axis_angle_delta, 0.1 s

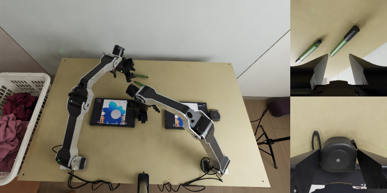R 270 22 19, -1 9 -100, -100 -5 0, 62. L 527 77 48, 25 -56 -79, 96 28 11, 47. Camera -4 8 792, 44 0 -90, 3 -100 2

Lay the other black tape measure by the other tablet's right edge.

right position: -0.2 1.3 -0.1; rotation: -0.67 0.60 0.43 0.5; gripper: 4.9
left position: 0.0 0.0 0.0; gripper: 4.6
